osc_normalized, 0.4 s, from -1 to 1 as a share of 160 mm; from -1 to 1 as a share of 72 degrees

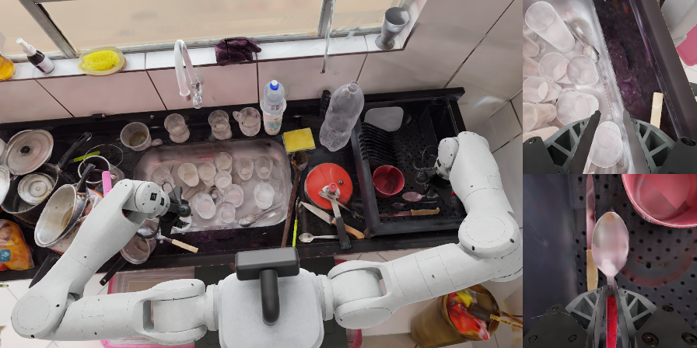R 289 -544 85, -16 -1 -99, 99 -1 -16, 11. L 272 226 106, -2 -32 -95, -96 28 -7, 31. Camera -7 5 1182, 35 -1 -94, -8 -100 -1

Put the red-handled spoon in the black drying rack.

[-0.003, 0.004, -0.247, 0.002, 0.000, 0.001, 1.00, -0.272, 0.280, -0.177, 0.121, -0.019, -0.114, 0.27]
